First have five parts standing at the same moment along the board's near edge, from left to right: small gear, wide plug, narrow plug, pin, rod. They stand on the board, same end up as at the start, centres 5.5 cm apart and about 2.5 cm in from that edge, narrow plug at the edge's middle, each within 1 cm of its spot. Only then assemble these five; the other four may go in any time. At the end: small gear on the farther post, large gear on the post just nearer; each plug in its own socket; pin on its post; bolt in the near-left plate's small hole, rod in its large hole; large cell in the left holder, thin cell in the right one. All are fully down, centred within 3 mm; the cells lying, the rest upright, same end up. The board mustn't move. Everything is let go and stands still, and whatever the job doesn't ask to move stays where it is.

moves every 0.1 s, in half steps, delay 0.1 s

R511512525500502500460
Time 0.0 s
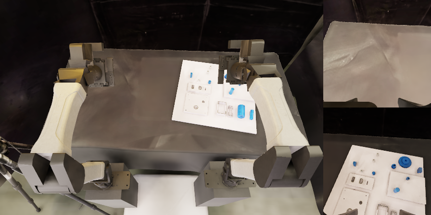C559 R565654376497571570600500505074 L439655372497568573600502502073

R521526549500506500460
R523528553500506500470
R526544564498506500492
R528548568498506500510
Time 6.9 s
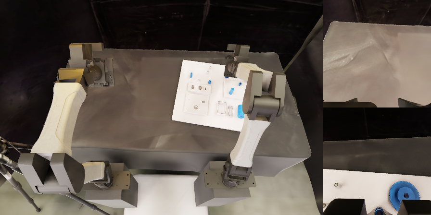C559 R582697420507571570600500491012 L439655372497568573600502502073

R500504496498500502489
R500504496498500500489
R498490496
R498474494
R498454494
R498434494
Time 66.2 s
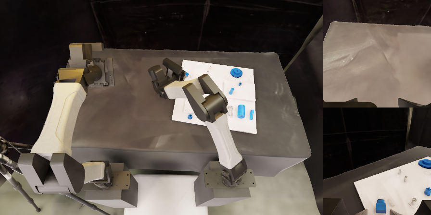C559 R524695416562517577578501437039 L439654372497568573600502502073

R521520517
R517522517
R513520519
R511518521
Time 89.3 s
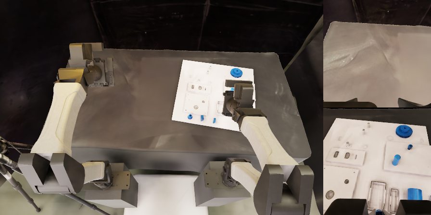C559 R569687360502571571600500497010 L439654372497568573600502502073

R515538449498502500491
R510530459
R506516472
R505504484
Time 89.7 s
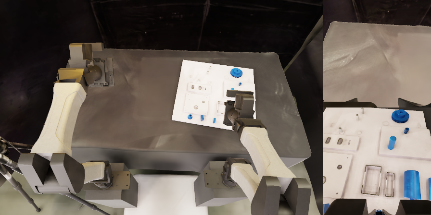C559 R571694352504573568600500494010 L439654372497568573600502502073

R502504496506498500491
R500504502506498500491
R500508504506496500491
R500508504506496500491
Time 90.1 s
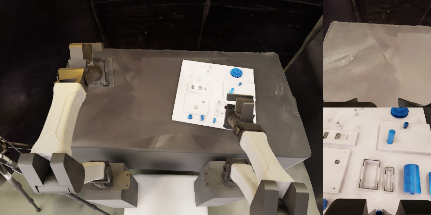C559 R572697351505573568600500493010 L439654372497568573600502502073

R500504506506498500491
R500506506
R502506508
R502504506
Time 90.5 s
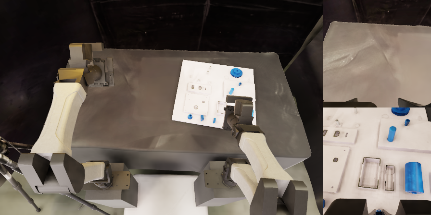C559 R572699350504573569600500494010 L439654372497568573600502502073

R502498506
hold
hold
hold
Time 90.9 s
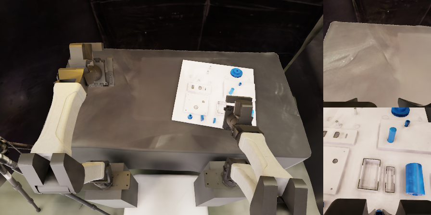C559 R572699351505572570600500494010 L439654372497568573600502502073

R500498500502498500517
R500498500500498498517
R498498498500498498516
hold
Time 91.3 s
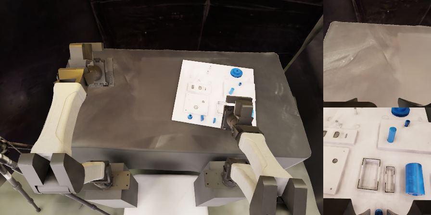C559 R572700351504572570600500494028 L439654372497568573600502502073

hold
hold
hold
hold
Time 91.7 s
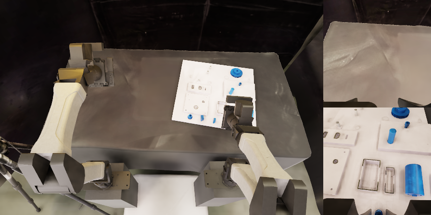C559 R572699351504571570600500494025 L439654372497568573600502502073

R500490498
R498478498
R498462500
R498446504
R506432530
